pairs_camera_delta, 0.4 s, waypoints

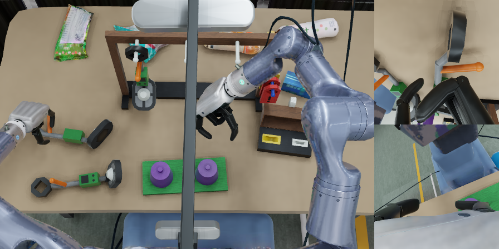R 79 27 1079, 18 91 37, -85 -4 52, 51, tips -13 86 137, -25 124 153, -27 73 96, -43 81 86, -57 79 69. L -389 23 1313, 50 48 72, 14 -87 48, 41, tips 22 83 129, 44 115 145, 37 72 86, 53 78 76, 67 77 62. Camera 1278, 0 -38 -93

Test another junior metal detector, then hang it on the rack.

R: rotation rx=+0.0 ry=+0.0 rz=-0.1 grip=+6 thumb thumb_x=+0 thumb_y=+0 thumb_z=+0 index index_x=+0 index_y=-1 index_z=+0 middle middle_x=+0 middle_y=+0 middle_z=+0 | L: position x=+7 y=+11 z=+21 rotation rx=-0.1 ry=+0.2 rz=-0.1 grip=-3 thumb thumb_x=+0 thumb_y=+0 thumb_z=+0 index index_x=+0 index_y=+0 index_z=+0
